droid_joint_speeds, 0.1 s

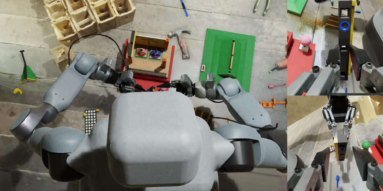R joints -68 46 -5 83 37 8 -60, 261 -57 218, 7 97 -25, 90 -17 -40, 36. L joints 46 -55 17 -74 -18 5 74, 259 8 181, -35 -83 -44, -90 17 40, 15. Camera 13 18 1544, 17 -1 -99, -3 -100 0

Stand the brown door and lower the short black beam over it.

[0.02, 0.04, -0.02, 0.01, -0.04, -0.03, 0.04, 0.65, 0.00, 0.00, 0.00, 0.00, 0.00, 0.00, 0.00, 1.00]
